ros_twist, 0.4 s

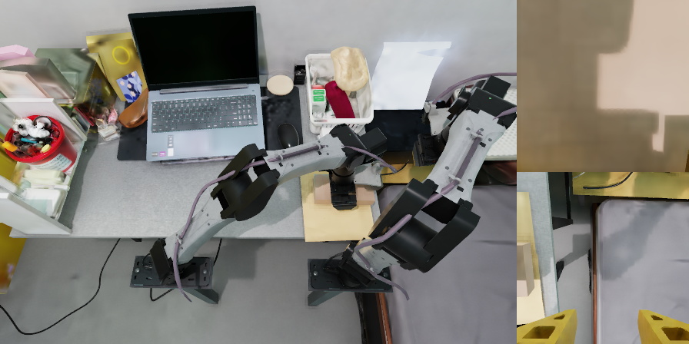R 240 -408 201, 19 -14 -97, 2 -99 15, 39. L 227 -228 43, -1 -18 -98, -100 0 1, 80. Camera -139 -17 857, 46 3 -89, 2 -100 -2

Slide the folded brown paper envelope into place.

right_twist: {linear: {x: 0.009, y: 0.026, z: -0.026}, angular: {x: 0.02, y: 0.00, z: 0.00}}
right_gripper: {position: 0.040}
left_twist: {linear: {x: -0.012, y: 0.107, z: 0.048}, angular: {x: 0.03, y: 0.01, z: -0.01}}
left_gripper: {position: 0.070}
